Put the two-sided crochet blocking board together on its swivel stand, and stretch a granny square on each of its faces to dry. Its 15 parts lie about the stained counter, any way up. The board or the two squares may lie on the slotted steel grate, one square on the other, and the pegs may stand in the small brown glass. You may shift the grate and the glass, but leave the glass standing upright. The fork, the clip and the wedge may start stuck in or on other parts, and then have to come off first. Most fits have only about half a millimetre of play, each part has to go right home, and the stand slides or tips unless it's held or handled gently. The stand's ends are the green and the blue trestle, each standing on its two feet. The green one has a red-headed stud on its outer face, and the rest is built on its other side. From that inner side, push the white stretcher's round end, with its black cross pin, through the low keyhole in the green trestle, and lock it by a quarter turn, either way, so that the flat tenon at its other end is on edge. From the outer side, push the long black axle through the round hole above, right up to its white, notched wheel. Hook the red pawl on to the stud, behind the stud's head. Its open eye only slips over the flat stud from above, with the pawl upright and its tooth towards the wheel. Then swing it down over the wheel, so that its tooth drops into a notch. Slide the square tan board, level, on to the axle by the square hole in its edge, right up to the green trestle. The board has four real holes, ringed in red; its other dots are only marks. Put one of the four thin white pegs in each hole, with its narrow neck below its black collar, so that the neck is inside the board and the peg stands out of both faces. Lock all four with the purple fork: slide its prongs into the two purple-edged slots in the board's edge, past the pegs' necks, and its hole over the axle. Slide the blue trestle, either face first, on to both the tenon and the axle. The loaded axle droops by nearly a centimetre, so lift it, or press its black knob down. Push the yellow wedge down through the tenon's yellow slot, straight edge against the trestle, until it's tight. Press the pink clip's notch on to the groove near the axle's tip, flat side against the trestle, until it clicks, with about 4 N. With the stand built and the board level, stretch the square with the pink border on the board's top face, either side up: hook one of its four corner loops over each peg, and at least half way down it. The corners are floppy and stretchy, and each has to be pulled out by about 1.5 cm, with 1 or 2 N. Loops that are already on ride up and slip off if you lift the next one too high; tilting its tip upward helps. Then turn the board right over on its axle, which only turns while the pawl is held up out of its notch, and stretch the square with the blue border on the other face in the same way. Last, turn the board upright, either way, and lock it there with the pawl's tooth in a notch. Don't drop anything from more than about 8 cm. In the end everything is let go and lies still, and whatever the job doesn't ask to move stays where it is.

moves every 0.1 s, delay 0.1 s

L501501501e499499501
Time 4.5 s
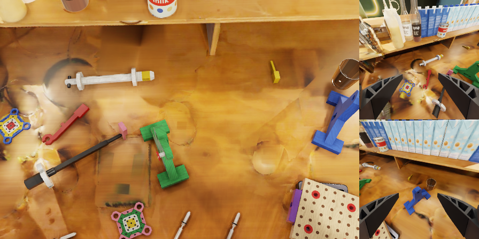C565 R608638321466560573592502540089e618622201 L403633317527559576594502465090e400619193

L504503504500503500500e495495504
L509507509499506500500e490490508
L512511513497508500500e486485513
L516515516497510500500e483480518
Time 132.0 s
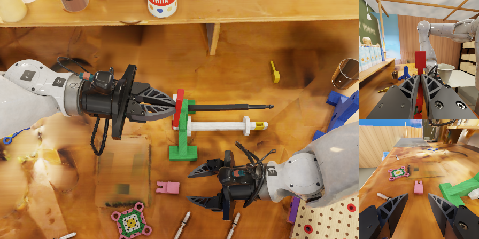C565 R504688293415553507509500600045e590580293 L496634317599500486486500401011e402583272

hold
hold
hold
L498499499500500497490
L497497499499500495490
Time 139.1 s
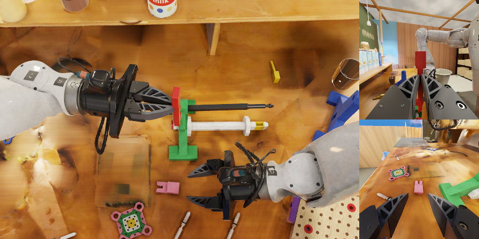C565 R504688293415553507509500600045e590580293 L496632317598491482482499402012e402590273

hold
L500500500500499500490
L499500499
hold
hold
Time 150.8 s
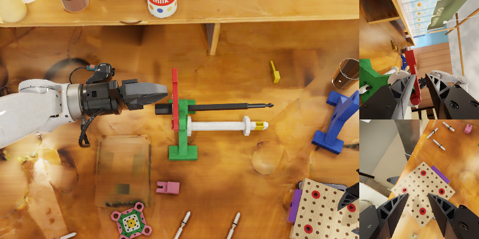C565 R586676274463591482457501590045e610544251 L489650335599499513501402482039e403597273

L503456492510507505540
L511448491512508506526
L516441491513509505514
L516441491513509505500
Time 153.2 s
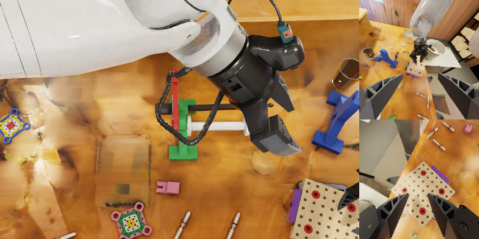C565 R586676274463591482457501590045e609544251 L540612296567568471487472405089e427551279

L510531492505505504500e518499508
L509532493505505503500
L507536495505504503500
L507538493504504503500
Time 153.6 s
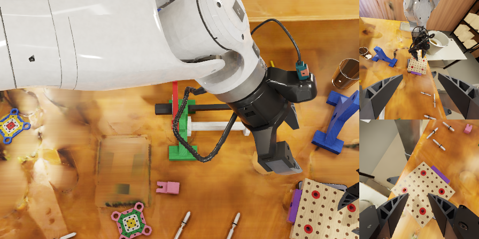C565 R586676274463591482457501590045e609544251 L544625294562574473482480404089e434551282

L504525494502503502500
L504525495502503502500
L506532497505503502500
L507539493505504503500
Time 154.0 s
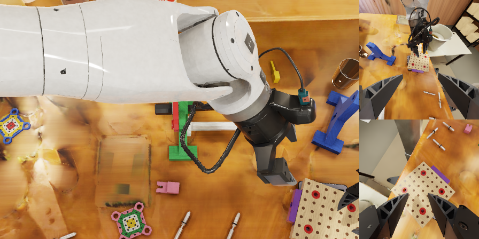C565 R586676274463591482457501590045e609544251 L546636292558577474478485404089e438554285

L505525493502503502500
L505525494502503502500
L507531497504504502500
L507538494504504503500
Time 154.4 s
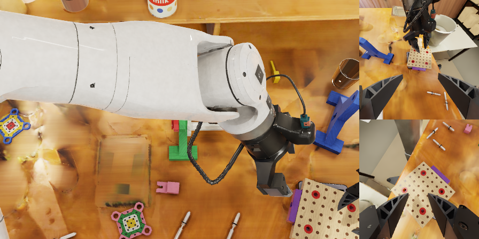C565 R586676274463591482457501590045e609544251 L548648290555580476474489404089e444557288

L505525496503503502500
L505525496503503502500
L507531498505503502500
L507536494504504502500
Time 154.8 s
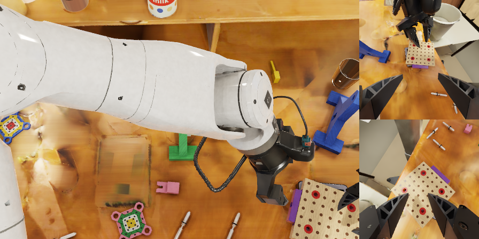C565 R586676274463591482457501590045e609544251 L550659289551583479470494405089e450561291

L506525495502503502500
L505520497502502502500
L505519498503502501500
L504519497502502501500
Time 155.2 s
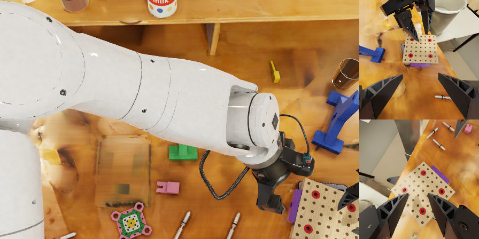C565 R586676274463591482457501590045e609544251 L552669288548586480467497406089e457565293

L504515498502502501500
L504512499
L503510499
L502508500501501500500
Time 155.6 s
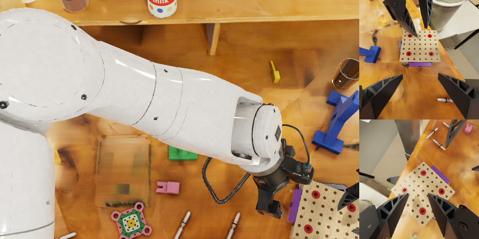C565 R586676274463591482457501590045e609544251 L553675287546587481465498406089e460568294

L502506500e507500500
L503505500
L502506501502500501500
L503505501
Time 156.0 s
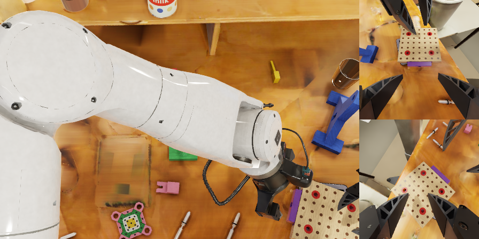C565 R586676274463591482457501590045e609544251 L553678286545587481464499407089e462569294

L502505499
L501503500
L501502501
L502501501
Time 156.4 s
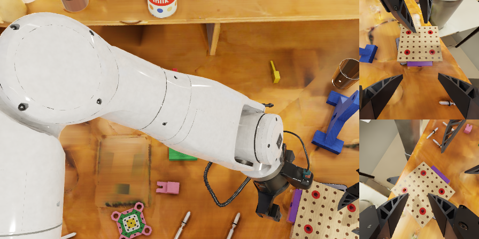C565 R586676274463591482457501590045e610544251 L553679286545588482464499407089e463569294

hold
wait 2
R500502500500501500474
R500504500500501500474
R499505499500500500485
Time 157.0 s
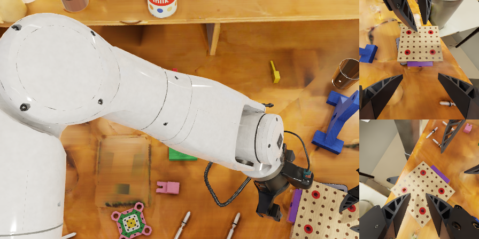C565 R586676274463591482457501590028e610545251 L554679286545588482464500407089e463570294

R500505500
R499505501
R500505501
R499505500
